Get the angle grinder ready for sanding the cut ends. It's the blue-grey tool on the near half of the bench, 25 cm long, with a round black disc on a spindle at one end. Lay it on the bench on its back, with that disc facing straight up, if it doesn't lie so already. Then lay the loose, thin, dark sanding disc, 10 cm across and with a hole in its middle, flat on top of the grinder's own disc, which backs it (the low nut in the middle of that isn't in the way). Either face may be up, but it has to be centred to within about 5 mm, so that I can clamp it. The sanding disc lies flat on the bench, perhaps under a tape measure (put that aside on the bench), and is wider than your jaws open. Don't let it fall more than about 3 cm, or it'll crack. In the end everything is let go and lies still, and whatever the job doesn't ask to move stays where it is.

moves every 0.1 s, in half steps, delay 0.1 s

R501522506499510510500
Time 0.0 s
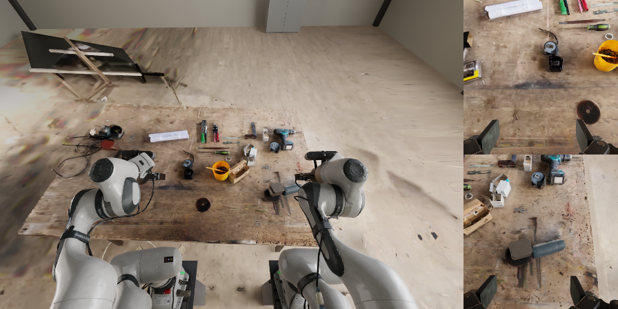C551 R587691370501588548600499500089e575643219 L408688370499587549600503497089e428643219

R503542512498522522500
R506562519497532532500
R509572525496536538500
R513574528496540540500
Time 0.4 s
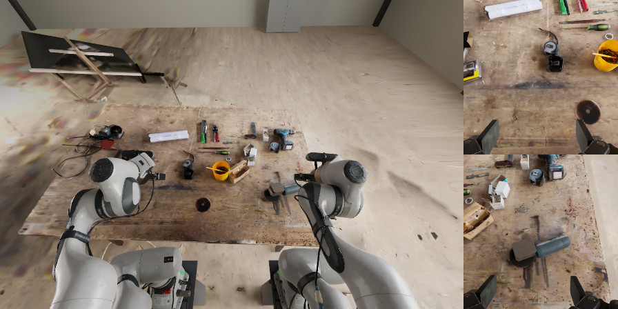C551 R587697371497588547599508492089e575641220 L408688370499587549600503497089e428643219

R513574528496542540500
R513574528496542540500
R513574528494542540500
R513574528494542540500
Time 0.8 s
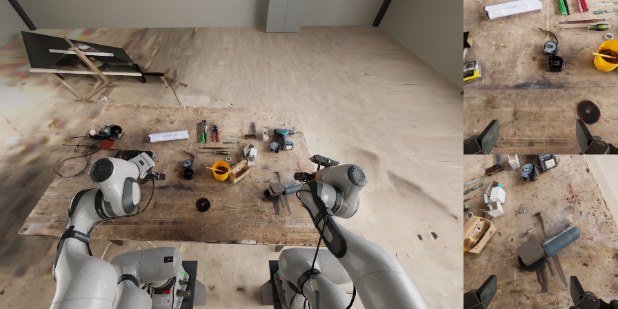C551 R588708374488588546592527473089e576635227 L408688370499587549600503497089e428643219

R513574528494542540500
R511574529496542540500
R509574529496540540500
R505574529495540542500
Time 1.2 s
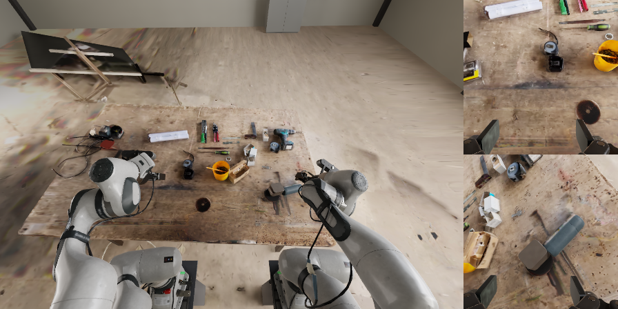C551 R590719377480586547578543455089e579628235 L408688370499587549600503497089e428643219

R505574529494540542500
R507574531494540540500
R509576531492540539500
R509576529492540537500
